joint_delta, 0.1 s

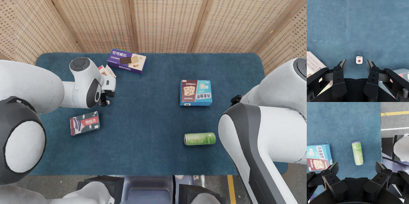R joints -1 -41 1 -154 -1 112 45, 321 -253 312, -3 -2 -100, -100 0 3, 85. L joints 10 16 -5 -143 3 159 42, 472 280 52, 1 -1 -100, -100 -9 -1, 46. Camera 166 0 866, 36 3 -93, 10 -100 0

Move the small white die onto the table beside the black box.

L505400493488486405510539
